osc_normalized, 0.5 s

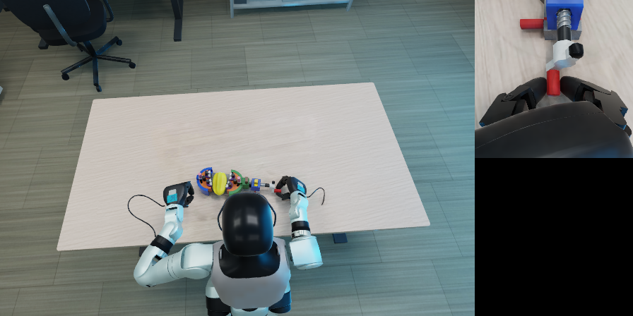R 301 -144 25, 10 63 -77, 99 -16 -1, 13, tips -10 72 124, -9 92 122, -47 42 56. L 268 210 115, 26 -36 -90, 95 -7 30, 0, tips 8 77 122, 8 84 125, 46 40 54. Camera -112 27 1105, 47 -1 -88, -5 -100 -2

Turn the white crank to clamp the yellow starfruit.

[0.000, 0.000, 0.000, 0.000, 0.000, 0.000, 1.00, 0.000, 0.000, 0.000, 0.000, 0.000, 0.000, 0.000, 0.000, 0.000, 0.015, -0.225, -0.202, 0.152, -0.283, 0.008, 1.00, 0.000, 0.000, 0.000, 0.000, 0.000, 0.000, 0.000, 0.000, 0.000]
